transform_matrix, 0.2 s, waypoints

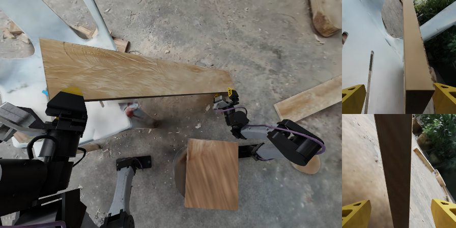R 358 -194 100, 99 7 -13, 15 -57 81, 62. L 278 362 472, 96 -7 -27, 18 -56 81, 70. Camera 192 152 778, 10 -6 -99, -9 -99 5
right matrix: 0.022 0.146 0.989 0.358 0.822 -0.565 0.066 -0.194 0.569 0.812 -0.133 0.100; gripper: 0.062
left matrix: 0.207 0.182 0.961 0.278 0.827 -0.558 -0.072 0.362 0.523 0.810 -0.266 0.472; gripper: 0.070

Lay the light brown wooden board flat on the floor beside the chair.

right matrix: 0.025 0.148 0.989 0.370 0.831 -0.552 0.062 -0.194 0.555 0.820 -0.137 0.096
left matrix: 0.178 0.138 0.974 0.285 0.825 -0.561 -0.071 0.360 0.536 0.817 -0.214 0.486
